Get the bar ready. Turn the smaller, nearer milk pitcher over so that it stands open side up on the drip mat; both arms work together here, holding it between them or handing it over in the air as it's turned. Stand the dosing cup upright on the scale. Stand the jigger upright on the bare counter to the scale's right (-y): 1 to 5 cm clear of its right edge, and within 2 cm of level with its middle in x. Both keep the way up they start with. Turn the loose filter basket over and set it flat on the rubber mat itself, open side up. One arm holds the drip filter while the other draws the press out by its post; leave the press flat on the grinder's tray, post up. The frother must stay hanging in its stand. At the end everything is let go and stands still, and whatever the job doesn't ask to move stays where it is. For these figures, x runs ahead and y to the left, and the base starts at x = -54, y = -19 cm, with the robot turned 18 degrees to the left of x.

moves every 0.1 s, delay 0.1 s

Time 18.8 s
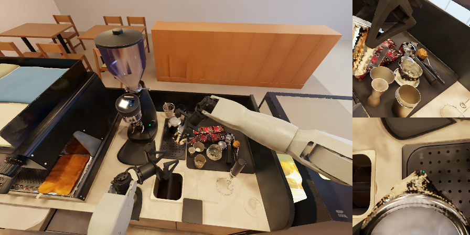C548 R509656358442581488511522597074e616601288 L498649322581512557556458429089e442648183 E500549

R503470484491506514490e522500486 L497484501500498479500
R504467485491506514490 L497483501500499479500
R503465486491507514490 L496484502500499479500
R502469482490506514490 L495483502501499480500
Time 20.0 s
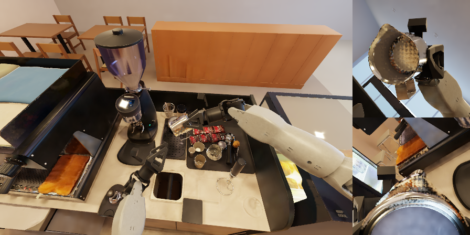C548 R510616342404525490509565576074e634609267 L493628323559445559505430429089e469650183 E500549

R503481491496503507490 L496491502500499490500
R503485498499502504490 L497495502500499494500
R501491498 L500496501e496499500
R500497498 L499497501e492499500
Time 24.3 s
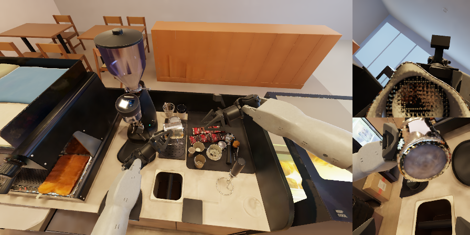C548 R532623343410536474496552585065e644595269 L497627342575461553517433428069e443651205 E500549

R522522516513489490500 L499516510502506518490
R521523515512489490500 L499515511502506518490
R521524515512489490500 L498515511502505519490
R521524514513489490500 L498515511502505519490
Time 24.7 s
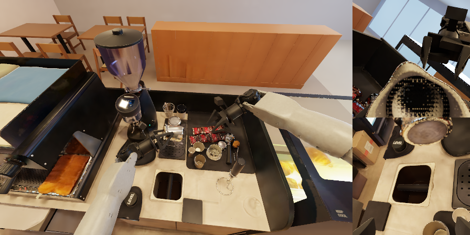C548 R542633348422553468488538592065e642590275 L497636346587483547528440425069e432648213 E500549

R522523514513489490500 L498515511501505518490
R522523513512489490500 L498515511501504518490
R522524514512489490500 L497515512502504519490
R522525514512488490500 L497515511502505518490
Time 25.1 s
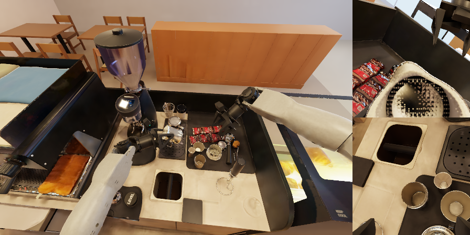C548 R551643352436569466476524594065e640587279 L496644350591506541538449423069e422643222 E500549

R521525513512488490500 L497515512502505518490
R521524513512488490500 L497515512502505518490
R522524513513488490500 L496513513502504519490
R522524513513489490500 L496513513502504519490
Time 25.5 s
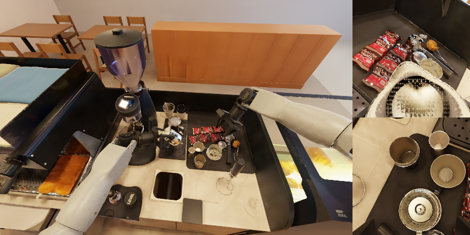C548 R560654357453583469462513592065e638586281 L496653353589530534544462419069e416638231 E500549

R522524513512489490500 L497513513502505518490
R523524513512488490500 L496514514502505518490
R522524513512488490500 L496514514502504518490
R519526511511489491500 L496513513502504518490e497487524
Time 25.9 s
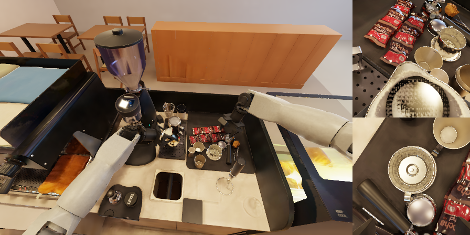C548 R570664361471593478448504586065e637585282 L495661357581552529547475415069e412633240 E500549

R518528510511490492500 L496513513502504518490
R507537503506493495500 L497513513501504518490
R498544496502497498500 L497512514501505518490
R493535494 L497513514502505518490
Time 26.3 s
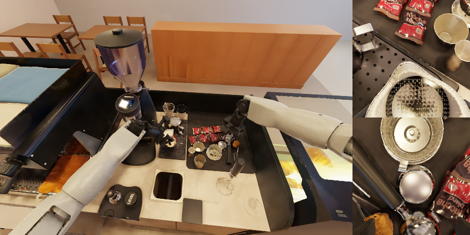C548 R576675366481597487440499580065e636586283 L494669361566571525546489412069e411629249 E500549

R495524492 L496513515502504517490
R498511498e495511497 L497522510501502510490
R499504502e497508497 L499531507501501505490
R500503500 L499529502
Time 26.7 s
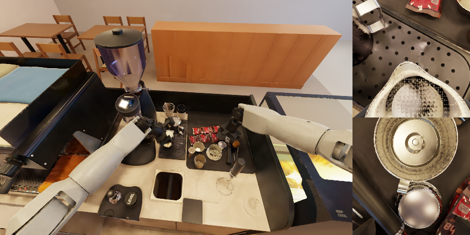C548 R573684363482597486439500579065e632592283 L491677366552582524543499410069e412625257 E500549

R501504498 L505522496
R501503499 L506512497
R501502499 L503508500
R502502499 L502504501
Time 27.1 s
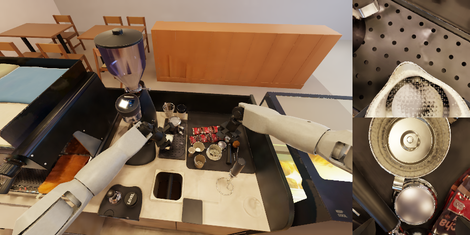C548 R573684364481597487439499579065e632592282 L491687365550583523543499410069e414627256 E500549

R502502499 L502503500
R501502499 L503501499500500499522
L503500499500500499522
L503500499500500500516
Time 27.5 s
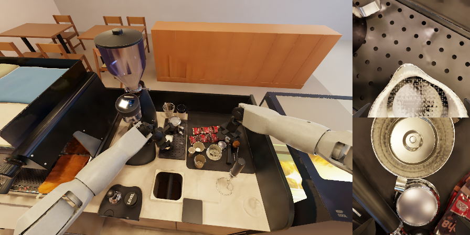C548 R573685363482597486439500579065e632592282 L491687366551583524543500410080e415627256 E500549

L503501498
L502501499
L502500499
hold
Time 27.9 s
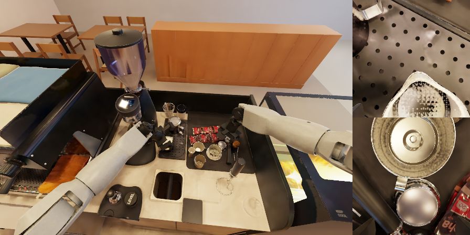C548 R573685364482597486439500579065e632592282 L491687366551583524543500410088e415627256 E500549

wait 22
L491476497
L483454495
L490449492501504499500
L491456494502505500500
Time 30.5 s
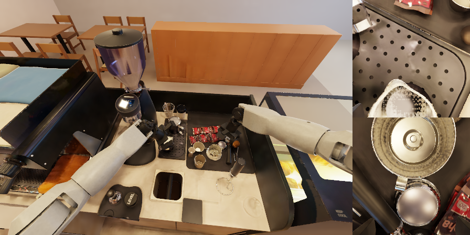C548 R573685364482597486439500579065e632592282 L493677362553582522540498409088e412626256 E500549

L518475487501511500467
L541490479501518499467
L545498481500521498481
L537494488501520497500
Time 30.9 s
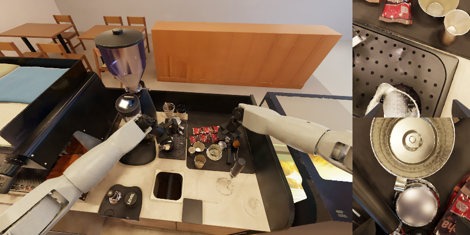C548 R573685364482597486439500579065e632592282 L499670356556582513524499403055e408621259 E500549

L520492498502518498500
L510492502502518498500
L513506502501513499500
L519519503501507500500
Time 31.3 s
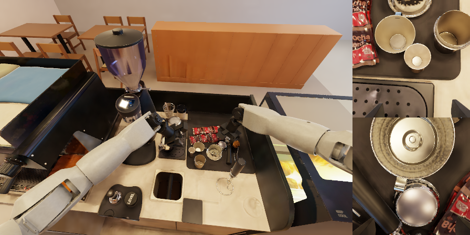C548 R573685364482597486439500579065e632592282 L509669352561579497496499400055e413620265 E500549

L518519500500503500500
L517513495
L507505499
L501503502
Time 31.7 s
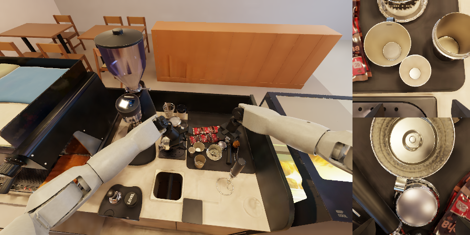C548 R573685364482597486439500579065e632592282 L516676351561579494491499400055e419622267 E500549

L498502503
L497501502
L497499502
L497499502
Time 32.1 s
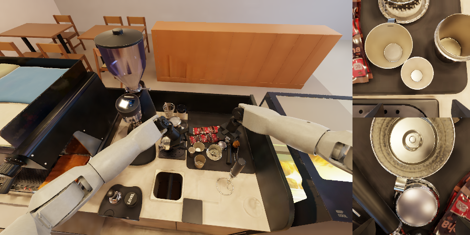C548 R573685364482597486439500579065e632592282 L516676352561579494492499400055e420622268 E500549

L498499502
L498500501
L498500501
L498499501
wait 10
L507508499
L514518498
L517523497
L523524491
L521521492
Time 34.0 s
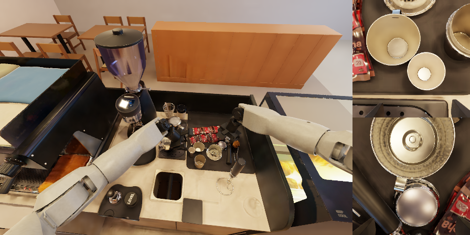C548 R573685364482597486439500579065e632592282 L518683353561579496493500400055e423624268 E500549

L518518496
L514514497
L511511497
L508506498
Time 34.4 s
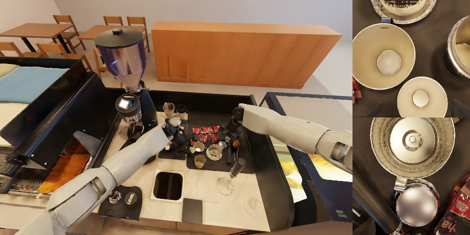C548 R573685364482597486439500579065e632592282 L524690352561579495493500400055e428627268 E500549

L505504498
L503501498499501500474
L502500498500501500474
L502500498500500500486
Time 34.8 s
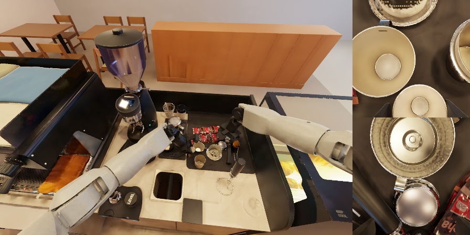C548 R573685364482597486439500579065e632592282 L525691351561579495492500400041e430627268 E500549

L502500498500500500491
L501500498500500500491
L502499498500500500491
L501500499
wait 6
L496475502
L492451504
L491434505
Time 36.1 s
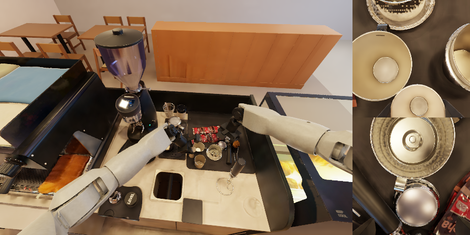C548 R573685364482597486439500579065e632592282 L527688349561579494491499400039e428626268 E500549

L487429513
L492443500
L502459482
L509483459
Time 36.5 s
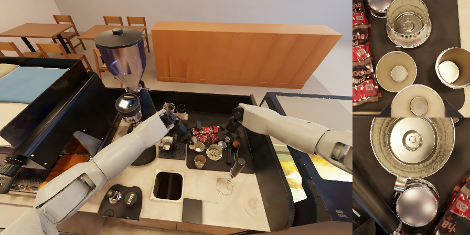C548 R573685364482597486439500579065e632592282 L525664350561579496492501400039e422622269 E500549

L512501446
L512510439
L511511439e491517465
L511506442e493516466
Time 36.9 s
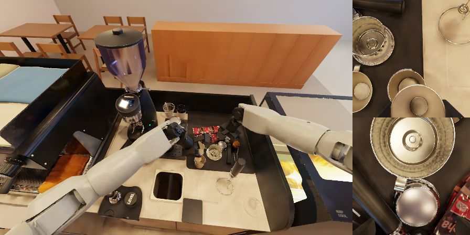C548 R573685364482597486439500579065e632592282 L532665329561579495491500400039e417626261 E500549

L513505442
L513506442
L512506443
L512507442
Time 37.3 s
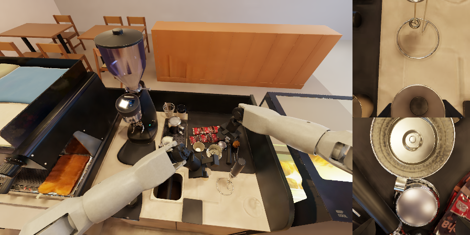C548 R573685364482597486439500579065e632592282 L538668306561579495492501400039e415632248 E500549

L513506442
L513506442
L513506442
L510513453
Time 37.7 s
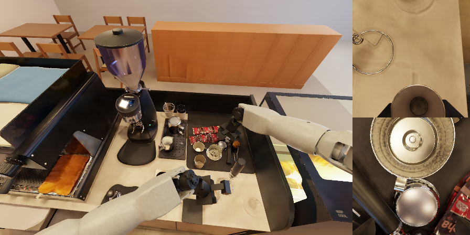C548 R573685364482597486439500579065e632592282 L544671283561579495492501400039e415637236 E500549

L508520464
L503532483e506507475
L500540496e507507480
L499532500
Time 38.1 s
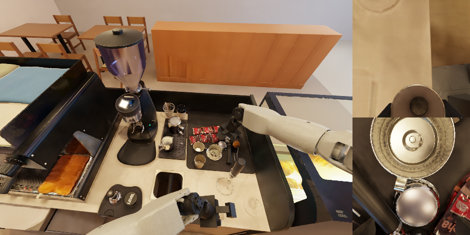C548 R573685364482597486439500579065e632592282 L546682270561579495491500400039e416640226 E500549

L499519501
L499509503
L500506504
L499504504
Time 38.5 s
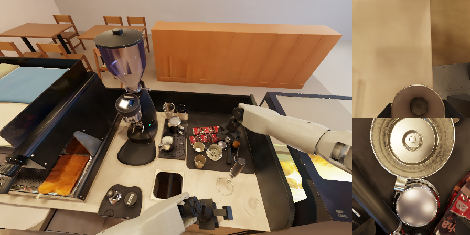C548 R573685364482597486439500579065e632592282 L546691269561579494491499400039e417641222 E500549

L499502503
L499499504500500499528
L499499503500500500528
L498499503500500500519
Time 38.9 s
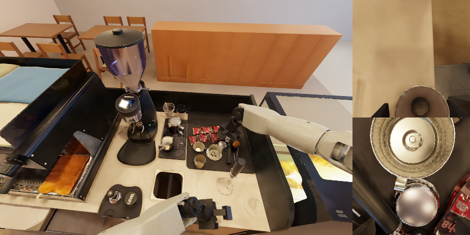C548 R573685364482597486439500579065e632592282 L547692269561579494491500400054e417641222 E500549

L498498504
L498498503
L498499503
L499499502
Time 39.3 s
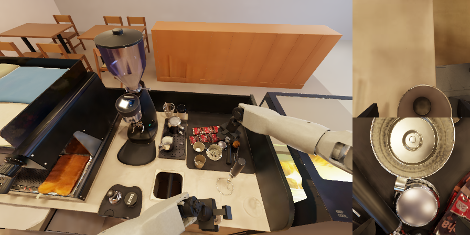C548 R573685364482597486439500579065e632592282 L546692270561579495492500400064e417641222 E500549

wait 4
L492477502
L483456504
L480454519
L477469535501498501500
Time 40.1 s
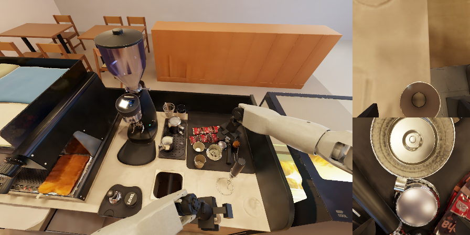C548 R573685364482597486439500579065e632592282 L544681270562578493490499400064e415640224 E500549

L479486548501495502517
L482492553501495501517
L482497554500496501509
L482495556500496500500e504496520
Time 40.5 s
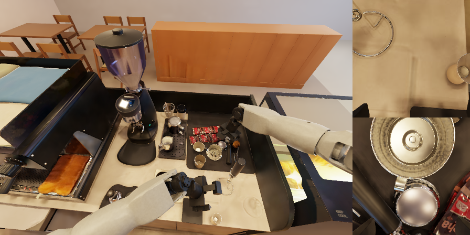C548 R573685364482597486439500579065e632592282 L536676289561579497496499400080e412636231 E500549

L483493557501496500500e506496520
L484495556501495500500
L487495554500496500500
L487493554500496500500
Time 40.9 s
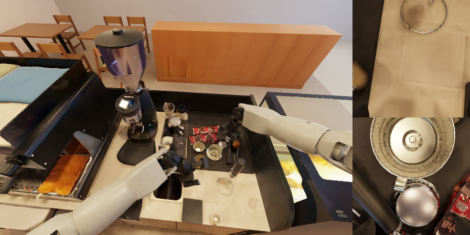C548 R573685364482597486439500579065e632592282 L527675311560580501503499400080e413634240 E500549

L485492558501496500500
L485492558501496500500
L500506540500497500500
L515518522
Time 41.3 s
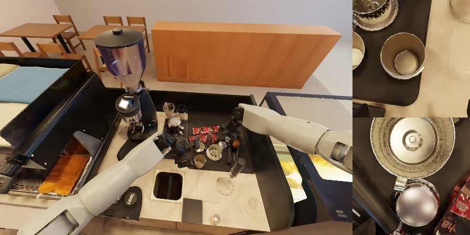C548 R573685364482597486439500579065e632592282 L521674333560580505508500400080e416632249 E500549

L520518505
L517513497
L508505500
L504503502
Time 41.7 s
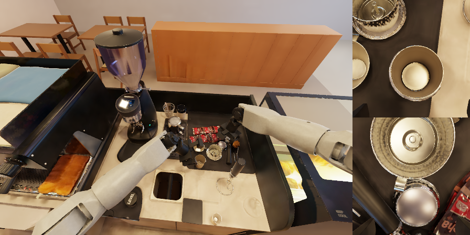C548 R573685364482597486439500579065e632592282 L527680335561579503508498400080e422634252 E500549

L501502502
hold
hold
hold
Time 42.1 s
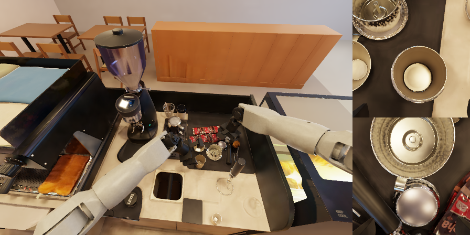C548 R573685364482597486439500579065e632592282 L527681336561579504508498400080e423634252 E500549

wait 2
L508507500
L516515499501499500500
L522519498
L525518495
L521517497
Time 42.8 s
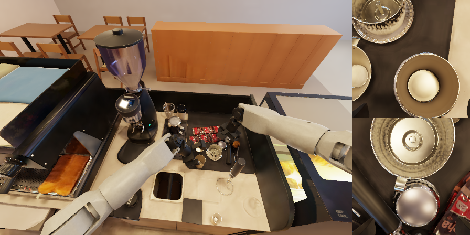C548 R573685364482597486439500579065e632592282 L532686337560580506510500400080e427636252 E500549

L516516500
L513513500
L511509499
L507505498
